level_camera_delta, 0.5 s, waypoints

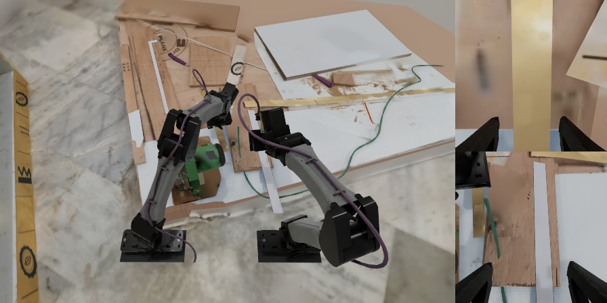R 134 724 472, -10 77 63, 99 0 16, 63. L -32 888 649, -12 93 34, 96 3 28, 48. Camera 903, 2 87 49, 100 -2 0

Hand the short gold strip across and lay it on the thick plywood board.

R500500500500500500501 L497506503499501499485
